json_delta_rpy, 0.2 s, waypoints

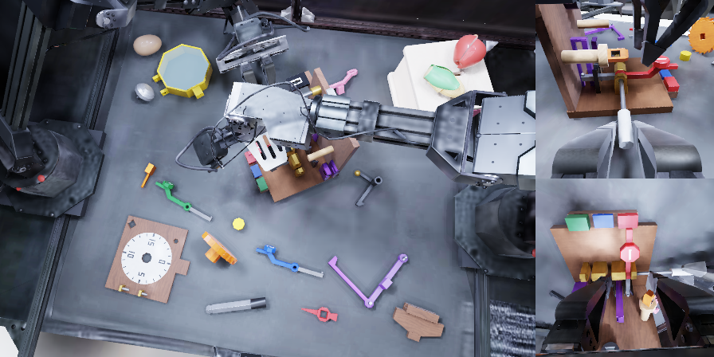R 99 13 81, 14 -14 -98, 85 53 5, 46. L 202 36 45, -83 -43 -36, -45 89 -1, 12. Camera -128 -18 718, 23 4 -97, 13 -99 -1

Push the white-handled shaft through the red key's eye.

{"right": {"position": {"x": -32.9, "y": 0.9, "z": 42.0}, "rotation": {"roll": 4.8, "pitch": 2.5, "yaw": 9.2}, "grip": 0.72}, "left": {"position": {"x": 0.1, "y": 0.0, "z": -0.4}, "rotation": {"roll": -0.1, "pitch": -0.5, "yaw": 0.3}, "grip": 0.13}}
